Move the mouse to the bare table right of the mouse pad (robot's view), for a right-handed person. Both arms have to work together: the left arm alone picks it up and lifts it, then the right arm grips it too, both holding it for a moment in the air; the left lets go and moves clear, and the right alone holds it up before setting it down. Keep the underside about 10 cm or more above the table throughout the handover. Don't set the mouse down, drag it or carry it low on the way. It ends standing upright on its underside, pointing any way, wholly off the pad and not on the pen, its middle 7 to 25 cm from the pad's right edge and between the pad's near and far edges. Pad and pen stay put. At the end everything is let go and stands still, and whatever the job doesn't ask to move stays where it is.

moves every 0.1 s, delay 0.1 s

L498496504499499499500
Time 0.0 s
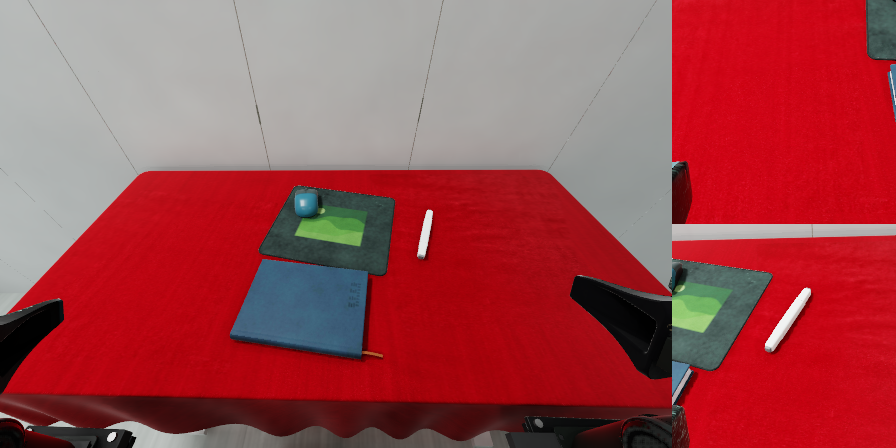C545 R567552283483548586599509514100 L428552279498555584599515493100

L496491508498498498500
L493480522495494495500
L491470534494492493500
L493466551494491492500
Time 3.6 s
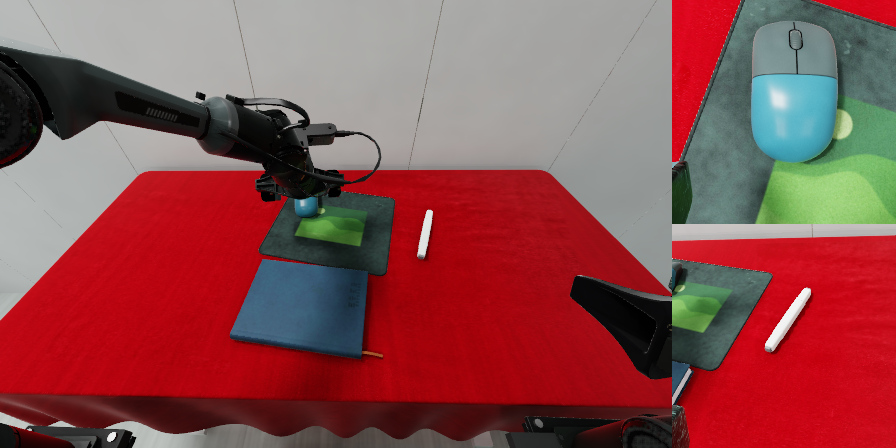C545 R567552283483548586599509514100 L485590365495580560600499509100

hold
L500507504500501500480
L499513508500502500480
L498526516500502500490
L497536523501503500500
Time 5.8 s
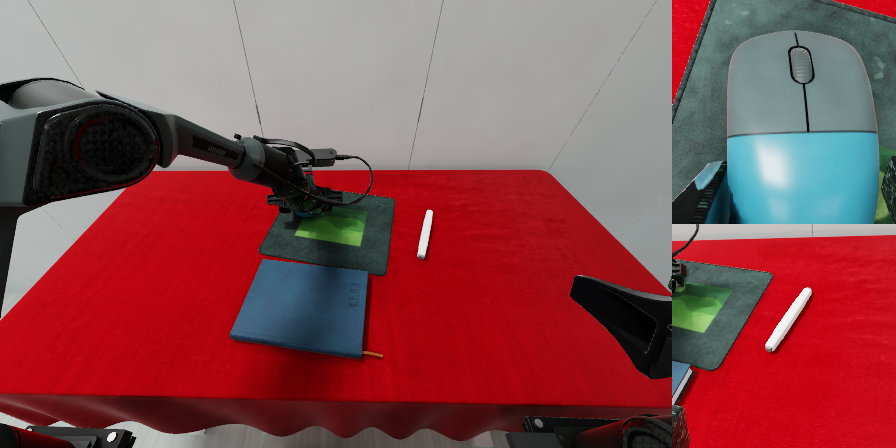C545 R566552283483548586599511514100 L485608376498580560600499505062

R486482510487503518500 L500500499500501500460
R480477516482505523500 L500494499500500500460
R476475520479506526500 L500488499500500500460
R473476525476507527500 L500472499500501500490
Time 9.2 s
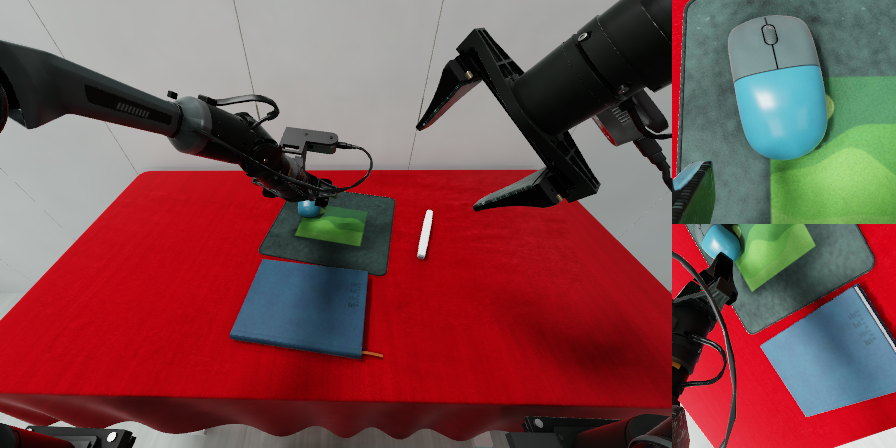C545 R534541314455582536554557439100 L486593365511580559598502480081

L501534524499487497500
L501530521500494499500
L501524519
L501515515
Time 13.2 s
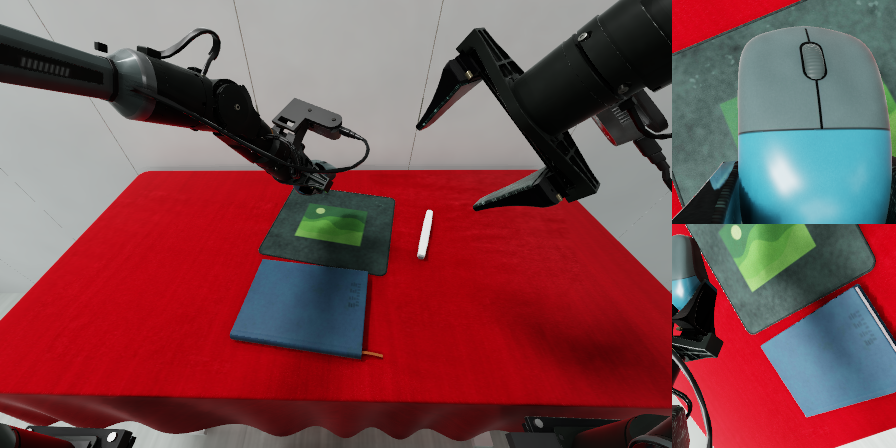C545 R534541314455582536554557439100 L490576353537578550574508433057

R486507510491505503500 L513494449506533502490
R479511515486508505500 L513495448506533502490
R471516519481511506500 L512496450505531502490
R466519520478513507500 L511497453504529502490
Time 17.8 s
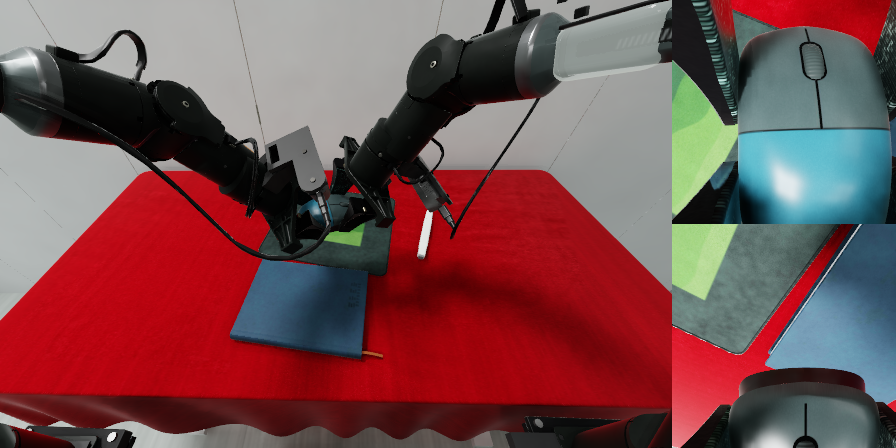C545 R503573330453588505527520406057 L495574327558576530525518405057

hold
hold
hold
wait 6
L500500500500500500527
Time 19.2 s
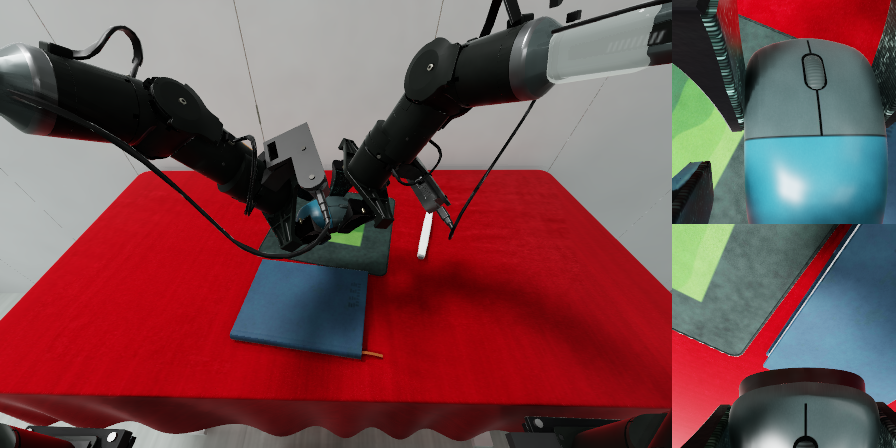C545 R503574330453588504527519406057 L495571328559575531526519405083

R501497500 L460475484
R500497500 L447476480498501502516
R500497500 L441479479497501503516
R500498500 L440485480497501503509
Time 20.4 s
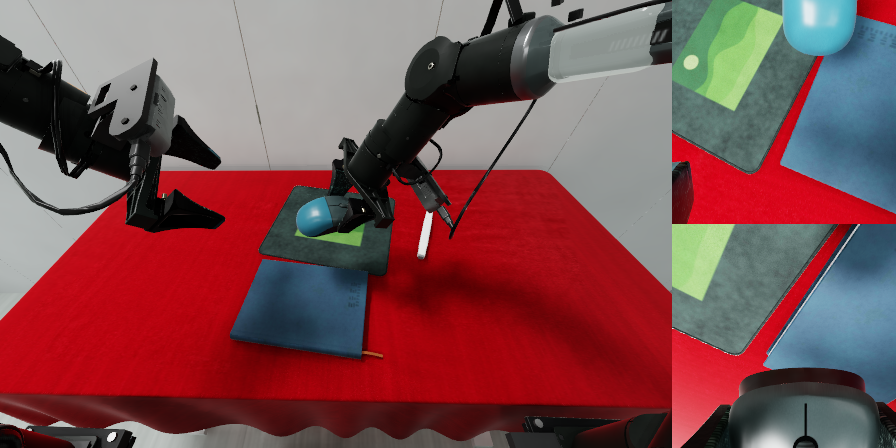C545 R503574330453588504527519406057 L463554320558575532526521406098

L499506495497500500500
L499505496
L499503498
hold
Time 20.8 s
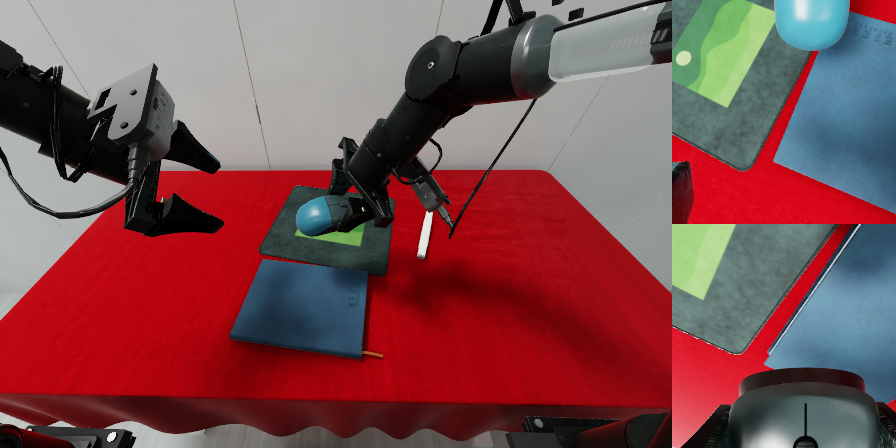C545 R502574330453588504527519406057 L462555319558575531526519405098

hold
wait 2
R508500500501501500490
R515500501
R534501503501502498490
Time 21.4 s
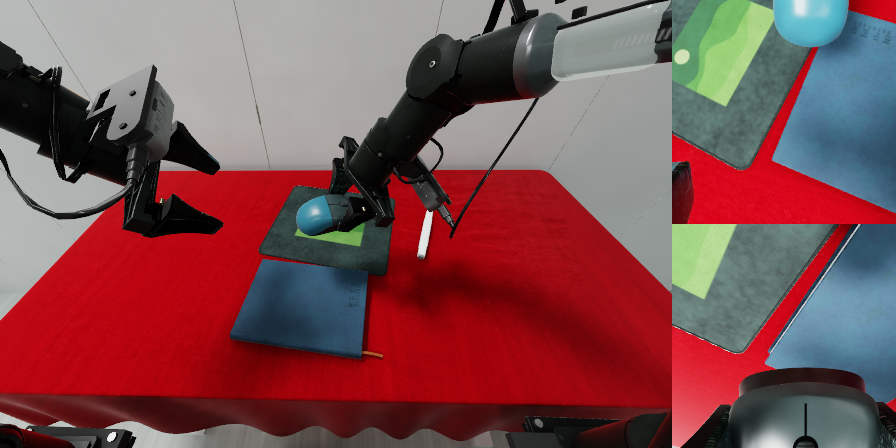C545 R503573330453588505527520406057 L462555319558575530526519405098

R550503504502503497490
R564504504502503497490
R571504504503503497490
R573504504504504497490
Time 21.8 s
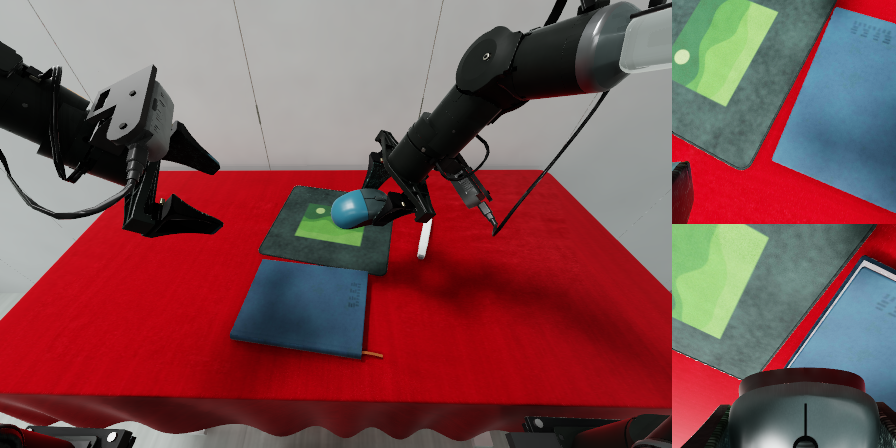C545 R523572333455589511522523405057 L462555319558575530526519405098

R573504504504505497490
R572504504504506497490
R571504504504506497490
R571507503503506498490
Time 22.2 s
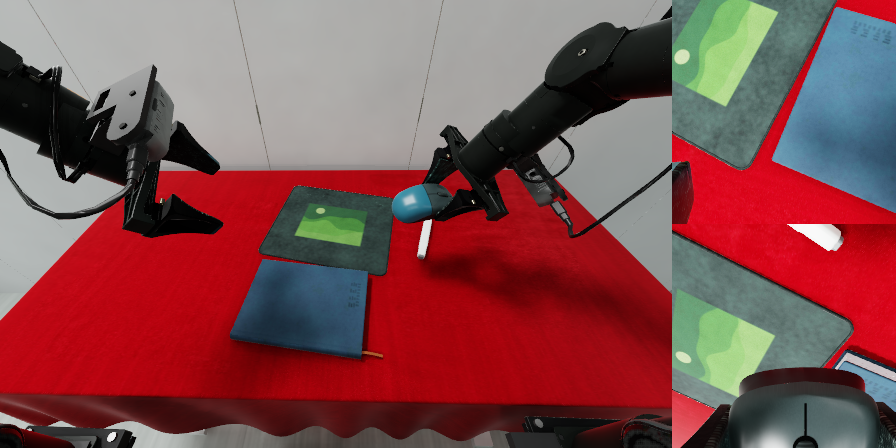C545 R548572336460589520515528405057 L462555319558575531526519405098

R570510503502506498490
R564524502498504499490
R558537501493502500490
R542556499487498504490
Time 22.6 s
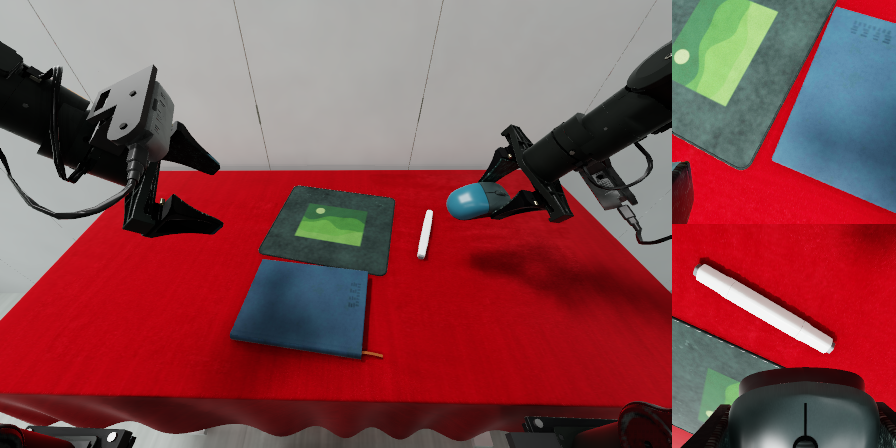C545 R572577337464590524509528405057 L462555319558576530526518405098

R529567499483495507490
R514568498483494508490
R505565498483495508490
R499551497487497507490
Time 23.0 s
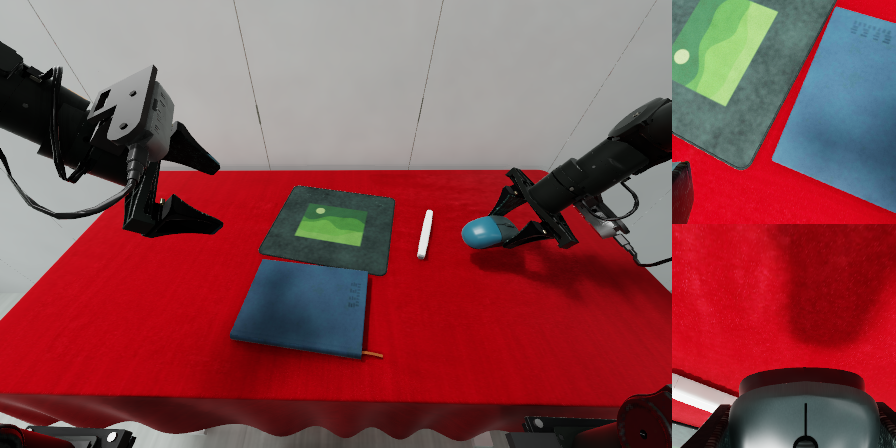C545 R579599337458590505512511401057 L462555319558576530526518405098

R498538497490498506490
R498524497493499504490
R498516497495500503490
R498510496497500503490
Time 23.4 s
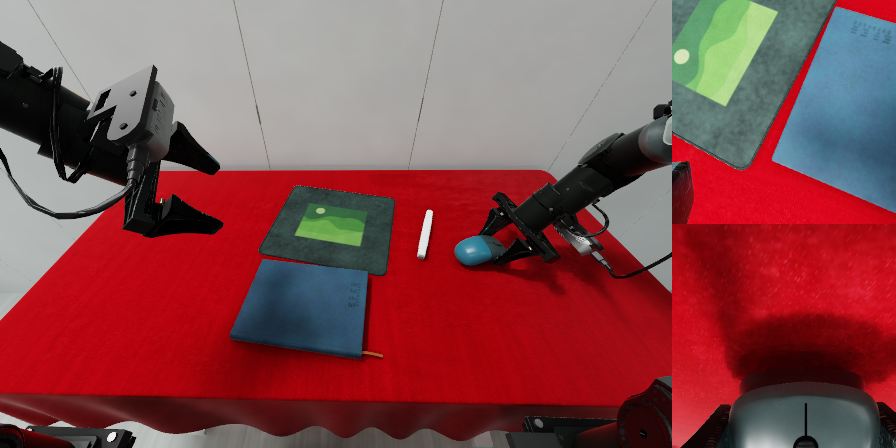C545 R579608337454589498513504401057 L462555319558576530526518405098

R497507496497500502490
R497506496498500502490
R497505496498500502490
R497505496498500502490
R497505496498500502490
R498504496
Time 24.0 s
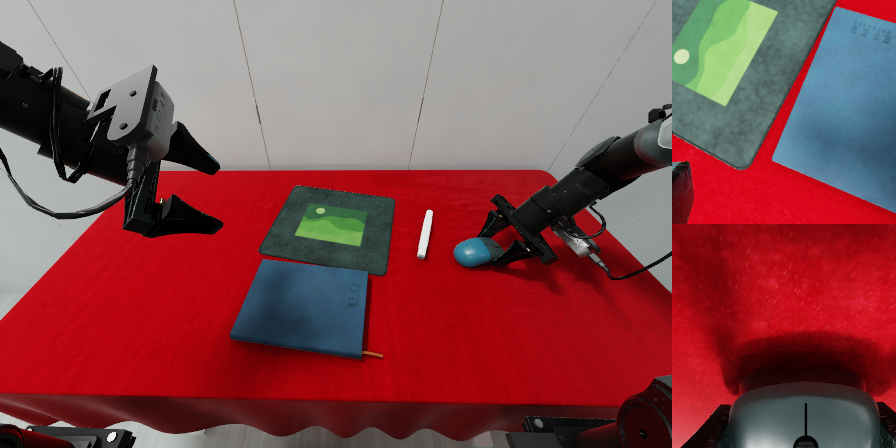C545 R579609337454589497513503401057 L462555319558576530526518405098

R499503497
R499501497
R499501497
R499501498
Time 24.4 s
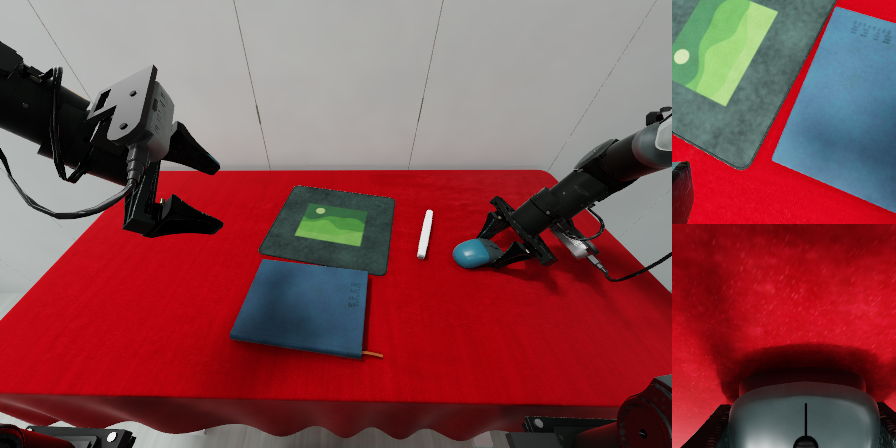C545 R579609337453588496513503401057 L462555319558576530526518405098

R499501498
hold
R500500499499500500528
R500500499499500500528
R502492499500500500523
R504484500501500499505
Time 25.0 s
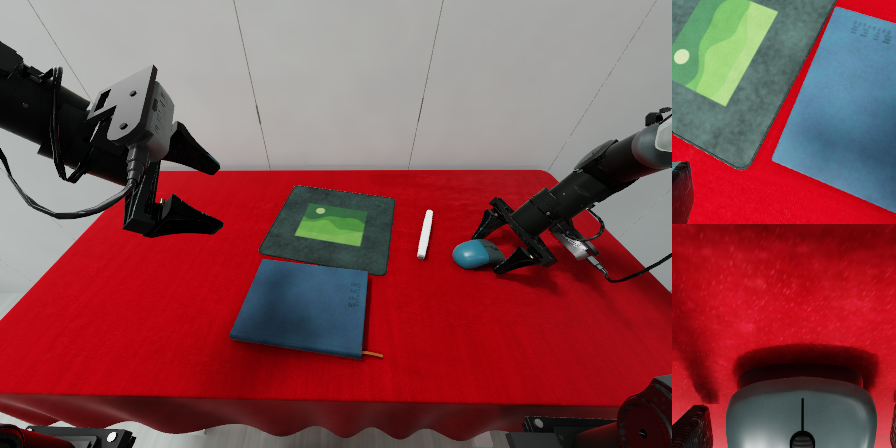C545 R578609336452588495513502401083 L462555319558576530526518405098

R512463500509500499500
R520444501516500498500
R528437498520500498516
R531438496520500498516
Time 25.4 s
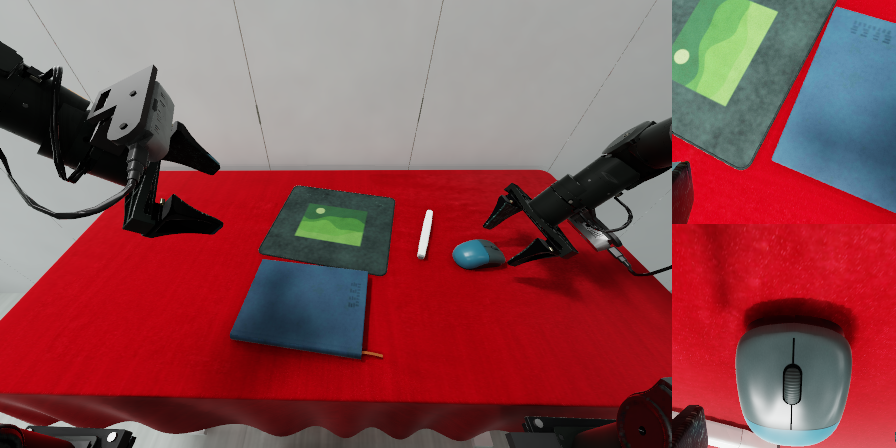C545 R584595336453588506513514402091 L462555319558576530526518405098

R525454496516499499508
R519467497512499499500
R510481500507499499500
R505489502504500499500
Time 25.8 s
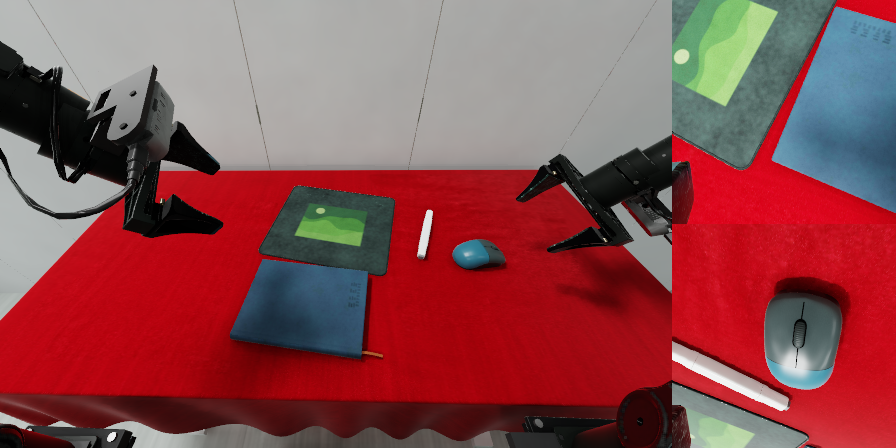C545 R591584334452586518513526404099 L462555319558576530526518405098

R502493503503500498500
R502493504503500498500
R502493504503500498500
R502494504503500498500
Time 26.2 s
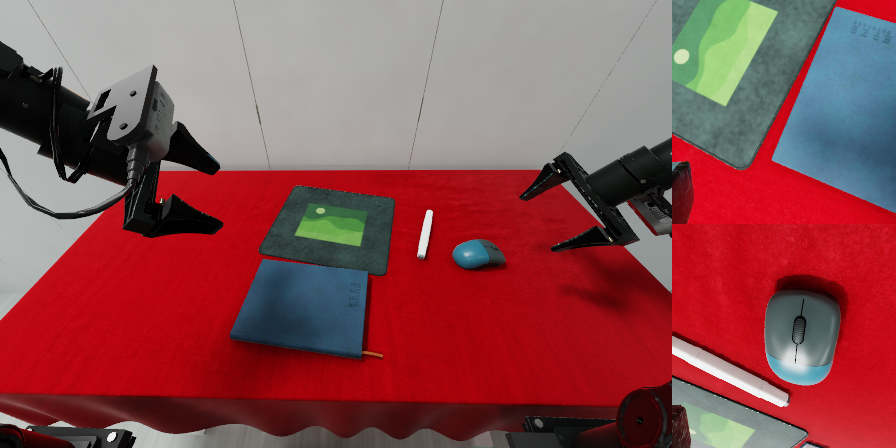C545 R591583334452586518513527405099 L462555319558576530526518405098

R502495504
R502496503
R501498503
R501499502
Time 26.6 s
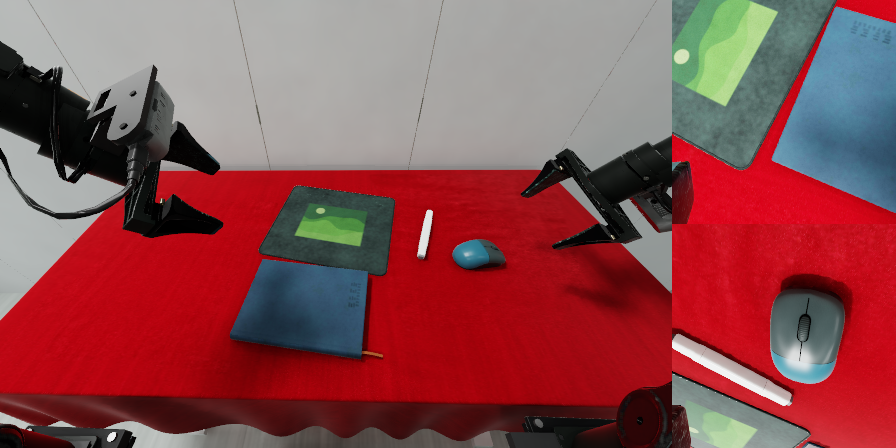C545 R591582334453586519513528405099 L462555319558576530526518405098

hold
hold
hold
hold
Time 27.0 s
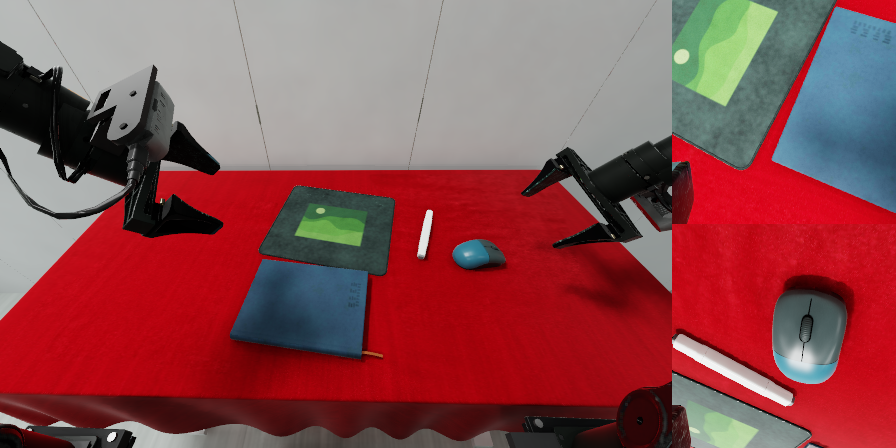C545 R591582334454586520513529405099 L462555319558576530526518405098

hold
hold
hold
hold
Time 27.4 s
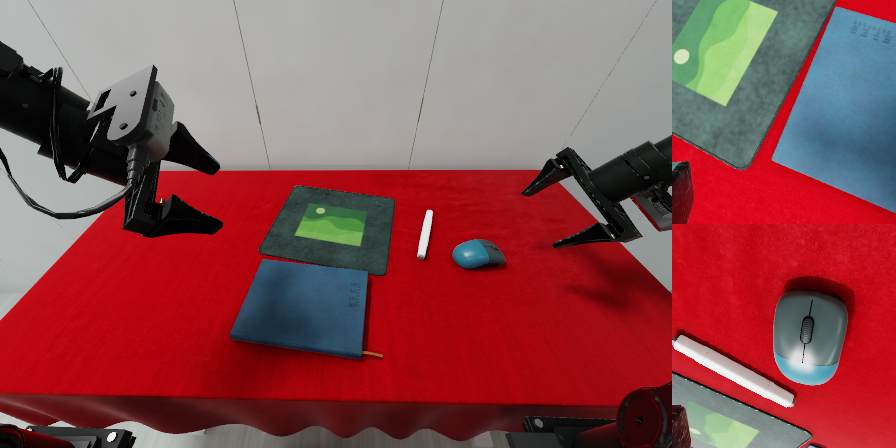C545 R591582334454586520513529405099 L462555319558576530526518405098

hold
hold
hold
hold
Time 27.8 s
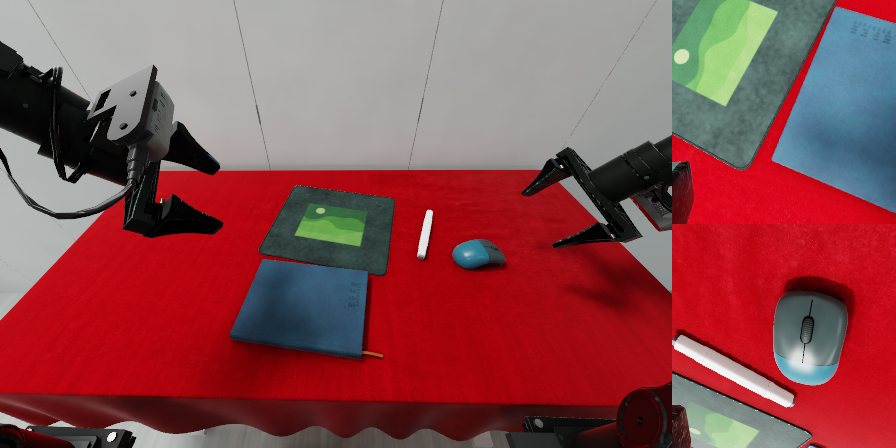C545 R591582334454586520513529405099 L462555319558576530526518405098

done
